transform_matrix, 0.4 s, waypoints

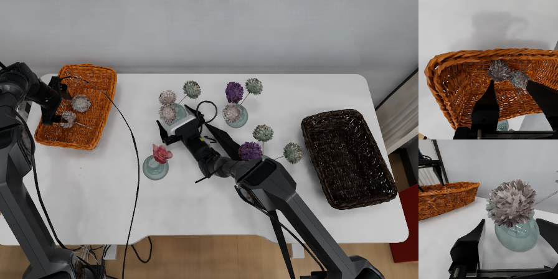R 494 124 44, 80 58 -13, 59 -81 0, 99. L 482 456 91, 19 -8 -98, 98 -4 19, 69. Camera 3 5 907, 43 0 -90, 2 -100 1
right matrix: 0.105 0.589 0.801 0.494 0.078 -0.808 0.584 0.124 0.991 0.001 -0.131 0.044; gripper: 0.099
left matrix: 0.056 0.980 0.191 0.482 0.996 -0.041 -0.083 0.456 -0.073 0.195 -0.978 0.091; gripper: 0.069

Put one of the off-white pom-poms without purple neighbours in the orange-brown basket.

right matrix: 0.117 0.576 0.809 0.505 0.084 -0.817 0.570 0.126 0.990 0.001 -0.144 0.035
left matrix: 0.234 0.956 0.178 0.480 0.972 -0.224 -0.076 0.402 -0.033 0.191 -0.981 0.121; gripper: 0.070
